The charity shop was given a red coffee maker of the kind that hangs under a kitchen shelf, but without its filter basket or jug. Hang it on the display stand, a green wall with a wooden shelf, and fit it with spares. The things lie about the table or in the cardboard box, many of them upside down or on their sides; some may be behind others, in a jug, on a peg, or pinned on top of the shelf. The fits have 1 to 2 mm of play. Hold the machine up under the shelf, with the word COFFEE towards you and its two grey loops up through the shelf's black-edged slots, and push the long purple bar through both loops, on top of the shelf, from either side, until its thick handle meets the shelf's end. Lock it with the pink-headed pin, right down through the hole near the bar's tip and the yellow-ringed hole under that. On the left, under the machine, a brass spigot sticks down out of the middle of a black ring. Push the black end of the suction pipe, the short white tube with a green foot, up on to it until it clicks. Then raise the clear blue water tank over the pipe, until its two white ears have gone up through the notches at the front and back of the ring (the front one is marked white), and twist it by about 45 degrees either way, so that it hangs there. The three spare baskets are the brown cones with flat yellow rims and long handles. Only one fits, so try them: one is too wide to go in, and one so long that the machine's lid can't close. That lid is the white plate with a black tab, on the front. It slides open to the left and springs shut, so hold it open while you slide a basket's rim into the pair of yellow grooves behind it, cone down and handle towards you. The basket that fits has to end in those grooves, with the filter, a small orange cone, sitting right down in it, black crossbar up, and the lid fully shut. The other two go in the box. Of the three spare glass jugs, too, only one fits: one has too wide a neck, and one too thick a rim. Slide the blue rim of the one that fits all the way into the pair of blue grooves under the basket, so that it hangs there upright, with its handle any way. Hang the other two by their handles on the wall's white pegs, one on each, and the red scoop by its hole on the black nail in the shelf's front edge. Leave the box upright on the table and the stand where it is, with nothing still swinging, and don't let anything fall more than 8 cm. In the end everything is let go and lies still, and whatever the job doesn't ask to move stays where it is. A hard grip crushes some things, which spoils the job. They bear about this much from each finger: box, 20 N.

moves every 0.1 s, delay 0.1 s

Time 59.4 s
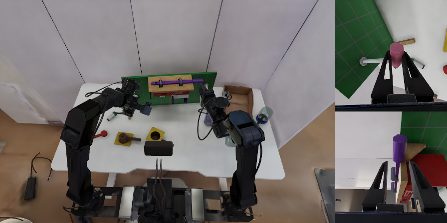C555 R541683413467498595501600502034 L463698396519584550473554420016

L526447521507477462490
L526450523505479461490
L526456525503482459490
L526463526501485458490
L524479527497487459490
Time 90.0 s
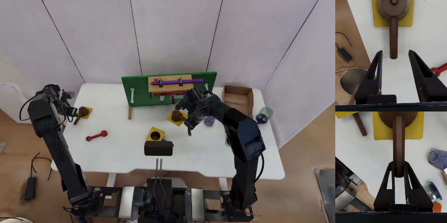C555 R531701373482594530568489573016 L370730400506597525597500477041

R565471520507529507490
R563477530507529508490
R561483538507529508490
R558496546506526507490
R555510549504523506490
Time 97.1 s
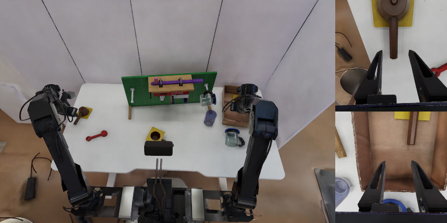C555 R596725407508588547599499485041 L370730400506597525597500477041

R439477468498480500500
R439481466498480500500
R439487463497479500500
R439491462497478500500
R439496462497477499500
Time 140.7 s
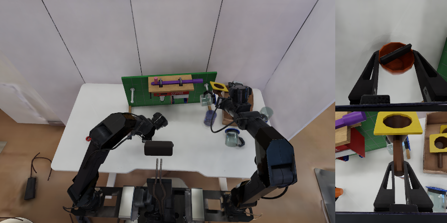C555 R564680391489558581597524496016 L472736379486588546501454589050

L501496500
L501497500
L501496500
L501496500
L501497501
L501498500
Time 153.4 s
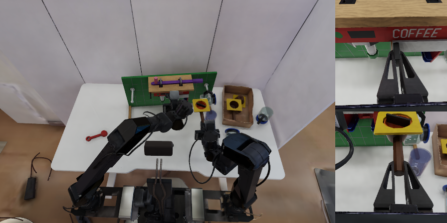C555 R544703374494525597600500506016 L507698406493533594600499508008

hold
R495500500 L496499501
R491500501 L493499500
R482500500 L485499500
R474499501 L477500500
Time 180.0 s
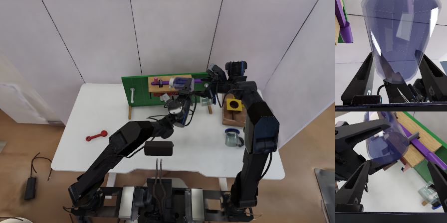C555 R536668399426548548558508581091 L527663402531479593477404486061

R549545524479536514500 L513540477497496523490
R553546522481538517500 L512552468497495532490
R552544519484538519500 L507557464497494539490
R545545509486536521500 L492559472496492541490
R537543503488536523500 L480558481496491542490
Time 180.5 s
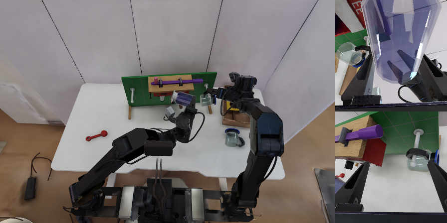C555 R560687410452548574583552520091 L529684390526497597528405489061

R524544497489535525500 L476564488496492540490
R513544496491533527500 L479569490495493537490
R503545498494531528500 L482573492495495537490
R495546501497529528500 L484577492495497539490
R491541501498522523500 L479571507495496537490
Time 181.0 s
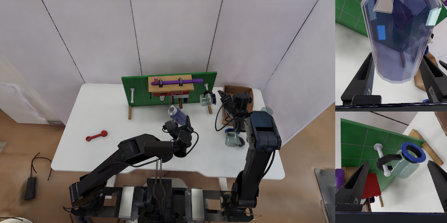C555 R571705411483540590540586469091 L519714385508514599583444501061

R490536500499516518500 L476564521495495535490
R493521500500510511500 L471549539495494529490
R494514499499505506500 L468535551495494522490
R498507500500503503500 L472520547496494514490
R498504500 L476512539497495509490
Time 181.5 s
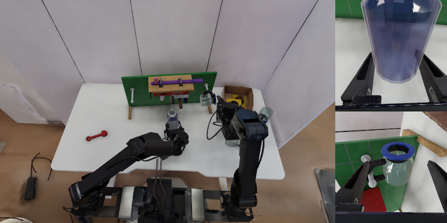C555 R569716412494537593509593463091 L507740399492523597599492510061

R499503499 L486506523498498506490
R499504498 L492504512499499503490
R499503499 L497503504
R499503499 L499502501
R500503499
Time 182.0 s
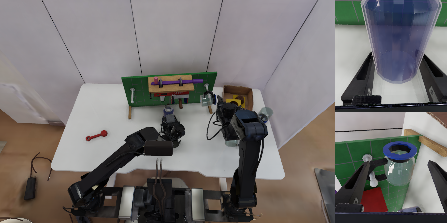C555 R568716412494537593509593464091 L502742408487524596599499514061

R500502499
hold
hold
hold
hold
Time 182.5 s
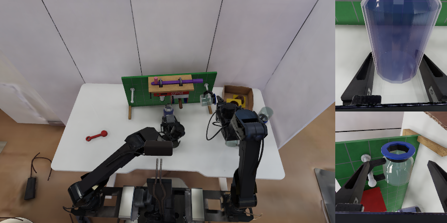C555 R568716412494537593509593463091 L502743408487524596599500513061

hold
L499500502
L498500503501500500490
L496500506504499500490
L494500507505499501490
L492501509504499500490
L490502511504499500490
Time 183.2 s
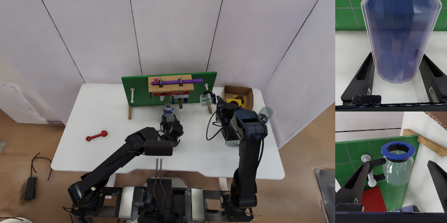C555 R568716412494537593509593463091 L501741410487519597599500513061

L486501514
L483499516
L484498514
L487497511
L492496507
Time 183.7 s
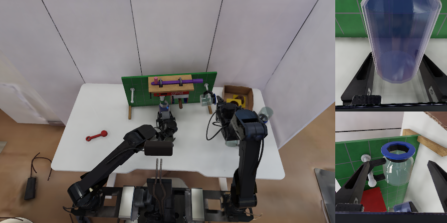C555 R568716412494537593509593463091 L495742416486517598599500514061

L495494505
L497489503
L499486502502500499490
L500482501
L499480501502500499490
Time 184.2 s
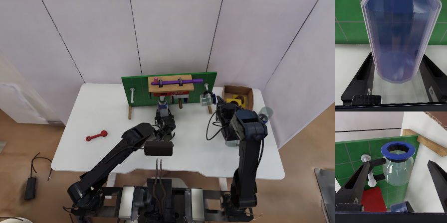C555 R568716412494537593509593463091 L493739418486516598599500514061

L499476502503500500490
L498473503504499500490
L498472503505499499490
L498472503505500499490
L498479502503500499490
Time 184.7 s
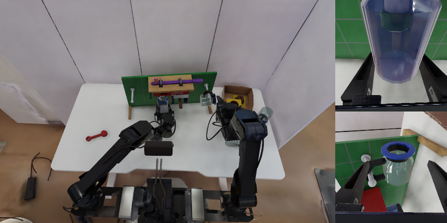C555 R568716412494537593509593463091 L493728419487510599599500514061

L498485502502499499490
L499492501
L499497500
L499498500
L499498500
L499498500
L499498500
hold
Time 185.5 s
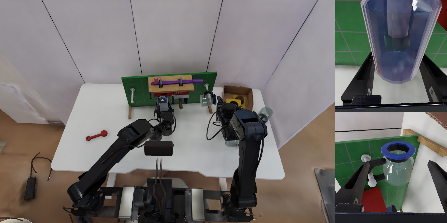C555 R568716412494537593509593463091 L493723420486508599599499514061

hold
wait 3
L500498500
L500497499500500501490
L500495499
L501494499
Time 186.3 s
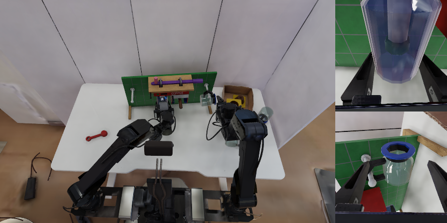C555 R568716412494537593509593463091 L493722420486508599599499514061

L501493499
L501493499
L501495499
L501497499
hold
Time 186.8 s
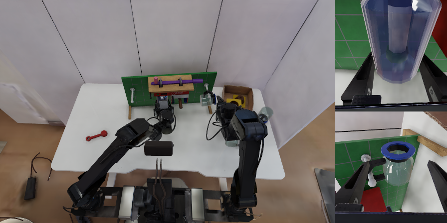C555 R568716412494537593509593463091 L493719420486508599599499514061

hold
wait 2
L501500500
L501499501501500500490
hold
L500499500502499500490
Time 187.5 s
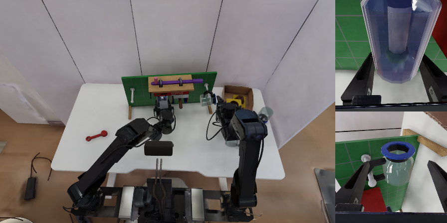C555 R568716412494537593509593463091 L493718420486508599599500514061

L500500500501502500490
L501500501501506500490
L501499501501511500490
L501499501500515500490
L500499500500516500490
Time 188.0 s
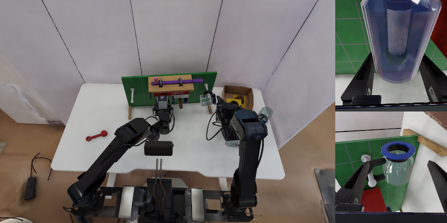C555 R568716412494537593509593463091 L493718420496506600600500504061

L500498500500516500490
L499499500500516500490
L500499500501516501490
L499499500501516501490
L499499500500515500490
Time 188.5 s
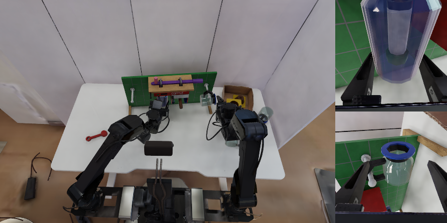C555 R568716412494537593509593463091 L494718420526506596597500474061

L499498500500515500490
L499498500501515500490
L499499500501514500490
L499499500501513500490
L499498500501509500490
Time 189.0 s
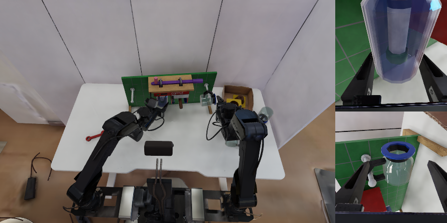C555 R568716412494537593509593463091 L495718419551507586586501448061

L498498501500506500490
L500500501
L499502502
L500504501
L500505500
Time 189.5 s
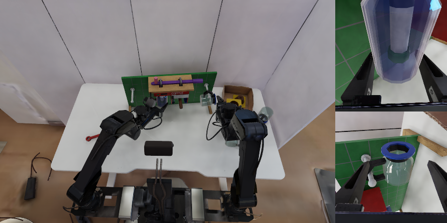C555 R568716412494537593509593463091 L495719419558507581582501442061

L500504500
L500503501
L500503501
hold
hold
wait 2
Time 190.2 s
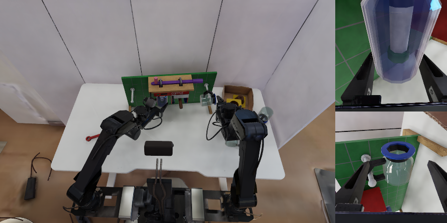C555 R568716412494537593509593463091 L495718419558506581581501442061

hold
hold
L500501500500500500514
L499501500500500500510
L499501500500500500507
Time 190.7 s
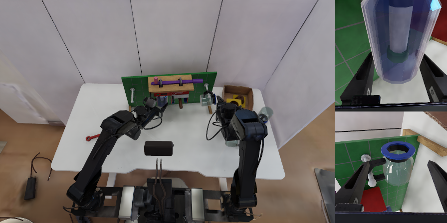C555 R568716412494537593509593463091 L495719419558506581581501442066

hold
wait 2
L498500495498500501500
L495500491497500502500
L489500483493500505500
L485498478490499507500
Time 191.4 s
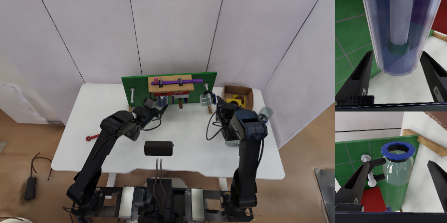C555 R568716412495537593509593463091 L493720417558511581581501442070

L487496482492499506500
L491497487495500504500
L495499493497500503500
L498501498
hold
